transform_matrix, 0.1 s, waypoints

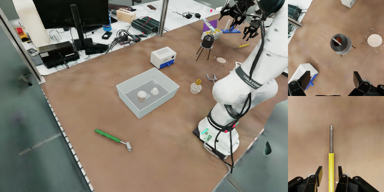R 376 -541 91, 5 18 -98, 98 -18 1, 36. L 397 34 363, 41 -9 -91, -80 -52 -31, 89. Camera -57 1133 788, 48 -45 -76, -62 -78 7
right matrix: 0.177 0.983 0.046 0.376 0.967 -0.182 0.176 -0.541 0.181 0.013 -0.983 0.091; gripper: 0.036
left matrix: 0.445 -0.795 0.412 0.397 -0.848 -0.522 -0.090 0.034 0.286 -0.309 -0.907 0.363; gripper: 0.089

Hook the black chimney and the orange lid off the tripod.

right matrix: 0.202 0.978 0.043 0.379 0.972 -0.206 0.114 -0.527 0.121 0.018 -0.993 0.098
left matrix: 0.441 -0.792 0.421 0.397 -0.849 -0.521 -0.089 0.034 0.290 -0.318 -0.903 0.363
